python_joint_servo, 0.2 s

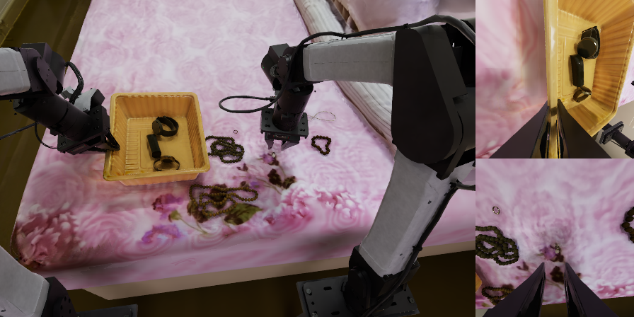R joints 14 106 73 -51 0 26, 343 -166 54, 9 2 -100, -20 -98 -4, 30. L joints 4 100 67 -47 23 -5, 346 206 79, 18 -39 -90, 7 -91 40, 11. Camera -69 21 561, 59 -14 -79, -14 -99 7
right.servo_j([0.243, 1.857, 1.270, -0.894, 0.004, 0.446])
right.gripper.move(0.030)
left.servo_j([0.065, 1.744, 1.166, -0.821, 0.407, -0.080])
left.gripper.move(0.011)

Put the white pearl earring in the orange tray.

right.servo_j([0.233, 1.854, 1.273, -0.892, 0.004, 0.439])
right.gripper.move(0.029)
left.gripper.move(0.007)
